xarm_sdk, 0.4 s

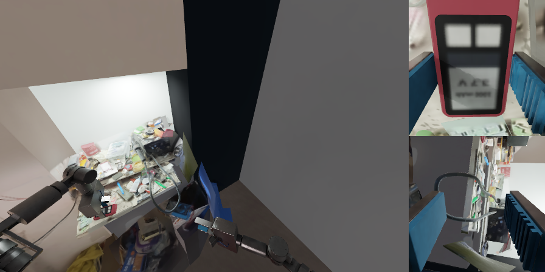R 325 22 91, 41 89 -21, 9 20 98, 44. L 414 522 25, 0 1 -100, -93 -37 -1, 51. Base. Camera 56 1 757, 81 0 -58, 0 -100 0
right.set_servo_cartesian([325.3, 22.2, 91.3, 102.4, 0.3, 155.5])
right.set_gripper_position(506)
left.set_servo_cartesian([413.7, 522.1, 25.1, -179.7, 0.4, -68.6])
left.set_gripper_position(582)
base.move(0.0, 0.0, 0.0)

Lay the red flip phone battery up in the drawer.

right.set_gripper_position(518)
left.set_servo_cartesian([414.1, 522.2, 22.8, -179.7, 0.4, -68.9])
left.set_gripper_position(120)
